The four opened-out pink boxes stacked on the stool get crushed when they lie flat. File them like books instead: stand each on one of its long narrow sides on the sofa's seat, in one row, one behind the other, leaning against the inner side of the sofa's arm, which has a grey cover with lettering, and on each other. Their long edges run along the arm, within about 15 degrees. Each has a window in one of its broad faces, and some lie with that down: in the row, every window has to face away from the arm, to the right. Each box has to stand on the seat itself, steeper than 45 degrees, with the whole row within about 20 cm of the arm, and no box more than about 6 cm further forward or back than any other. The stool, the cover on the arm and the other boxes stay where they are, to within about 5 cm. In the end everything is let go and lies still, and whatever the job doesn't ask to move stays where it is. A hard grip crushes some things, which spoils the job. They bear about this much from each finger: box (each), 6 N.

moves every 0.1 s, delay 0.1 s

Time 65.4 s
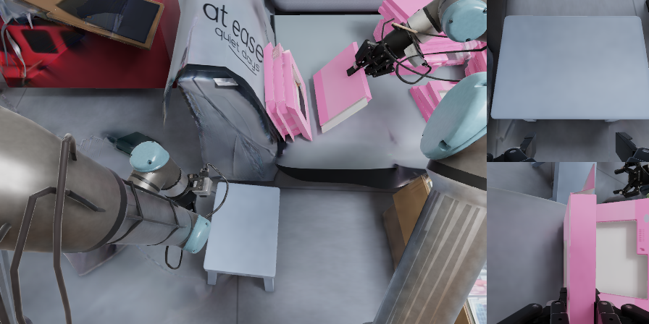C558 R575654418438578500422438502028 L465714337526597497489500401088

R469504501500500476500
R467500501500500473500
R466496501500500470500
R465494501500500467500
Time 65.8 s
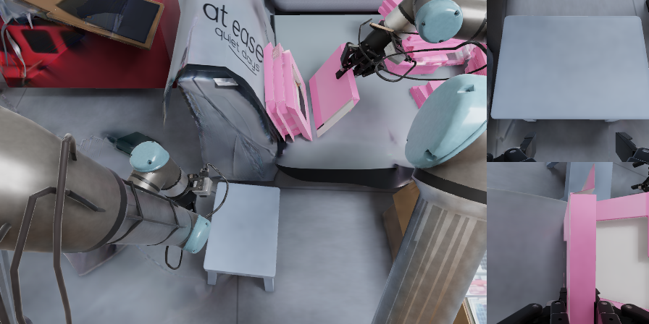C558 R568656418453588500412453502028 L465714337526597497489500401088

R465493501500500467500
R466492501500500467500
R470491502501500471509
R473491502501500476509
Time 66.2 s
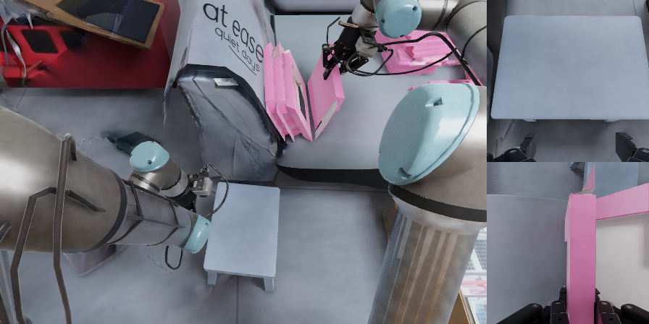C558 R561655418476597499403476502028 L465714337526597497489500401088

R475491502501500483509
R476492501500500488509
R473492501500500492500
R469491501500500494500
